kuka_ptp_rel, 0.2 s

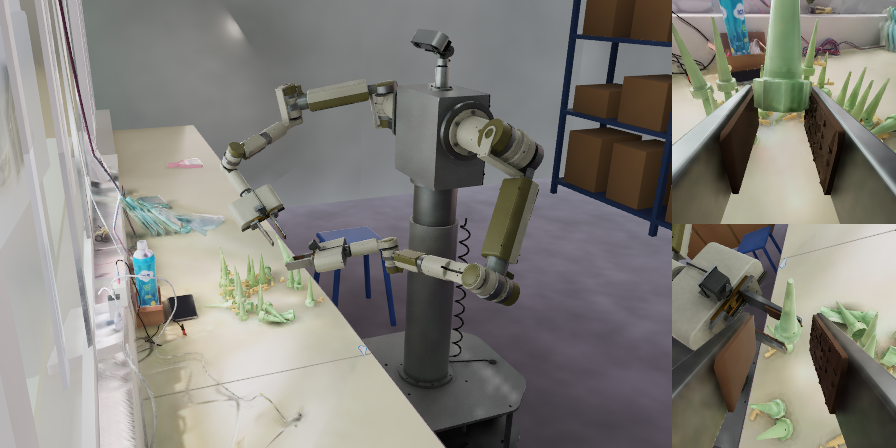R joints -12 71 -60 -42 -70 118, 509 -38 201, -32 76 -57, 93 13 -34, 35. L joints 60 70 -96 49 56 -95, 478 6 131, 88 -40 -26, -42 -91 0, 28. Camera 941 1679 888, -32 -88 -34, -94 34 0

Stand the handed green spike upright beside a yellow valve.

R: PTP_REL {A1 0.42, A2 0.97, A3 0.66, A4 -1.49, A5 -0.29, A6 0.73}
R: GRIP(27.2)
L: PTP_REL {A1 0.05, A2 0.09, A3 0.01, A4 -0.07, A5 0.08, A6 0.06}
L: GRIP(20.6)
